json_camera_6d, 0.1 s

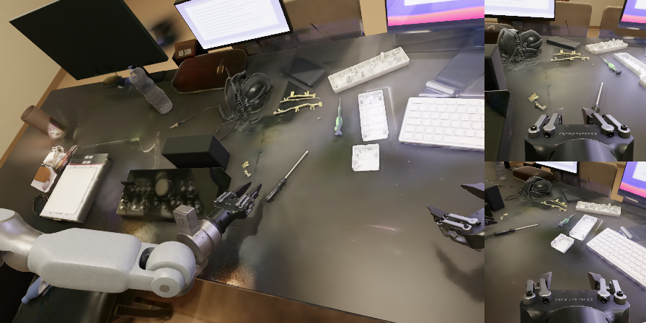R 331 58 508, -1 -20 98, 84 -54 -10, 61. L 29 62 813, 57 -50 65, 79 10 -61, 32. Camera 710, -41 -50 -76
{"right": {"position": [0.331, 0.058, 0.508], "rotation": [-0.549, -0.817, -0.178, 0.836, -0.540, -0.100], "gripper": 0.061}, "left": {"position": [0.029, 0.062, 0.813], "rotation": [-0.237, -0.863, -0.446, 0.786, 0.099, -0.610], "gripper": 0.032}}

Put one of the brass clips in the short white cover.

{"right": {"position": [0.331, 0.058, 0.508], "rotation": [-0.549, -0.817, -0.178, 0.836, -0.540, -0.099], "gripper": 0.061}, "left": {"position": [0.028, 0.051, 0.808], "rotation": [-0.276, -0.899, -0.340, 0.812, -0.029, -0.583], "gripper": 0.027}}
